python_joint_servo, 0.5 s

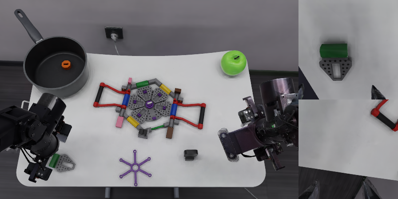R joints 7 71 49 -54 -1 -103, 241 -276 154, 20 4 -98, 92 34 20, 48. L joints -21 84 42 -44 -3 -94, 213 225 71, 1 1 -100, 95 -30 1, 71. Camera 19 -13 841, 42 -2 -91, 0 -100 2
right.servo_j([0.123, 1.233, 0.851, -0.946, -0.016, -1.804])
right.gripper.move(0.048)
left.servo_j([-0.374, 1.473, 0.729, -0.768, -0.045, -1.639])
left.gripper.move(0.071)

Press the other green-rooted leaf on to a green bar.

right.gripper.move(0.047)
left.servo_j([-0.367, 1.460, 0.689, -0.755, -0.030, -1.654])
left.gripper.move(0.072)
